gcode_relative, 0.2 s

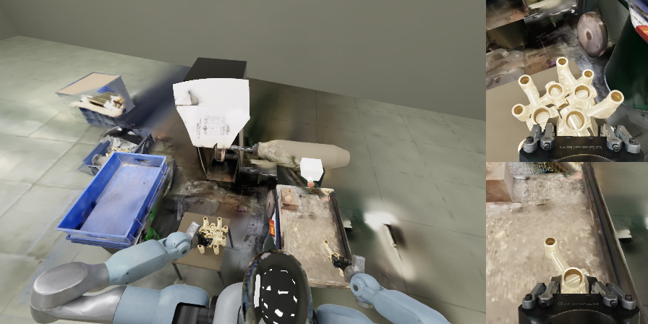R 338 -411 569, 62 -4 -78, -7 -100 0, 34. L 354 262 586, 47 -24 -85, -44 -90 0, 48. Camera -49 73 1656, 67 4 -74, 10 -99 3

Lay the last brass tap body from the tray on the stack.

T1 G91 G1 X28.6 Y41.2 Z24.2 A0.5 B-0.1 C3.2 S0.0
T2 G91 G1 X-6.0 Y5.3 Z19.6 A0.1 B0.0 C0.0 S48.8
